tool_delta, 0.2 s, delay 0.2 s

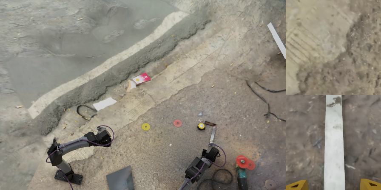R 503 1968 890, 25 68 69, 94 -1 -33, 42. L -298 1839 923, 6 86 50, 99 1 -14, 92. Camera 1995, 0 81 59, 100 0 0

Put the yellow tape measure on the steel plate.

R514501501500499499504 L500500500500500500501
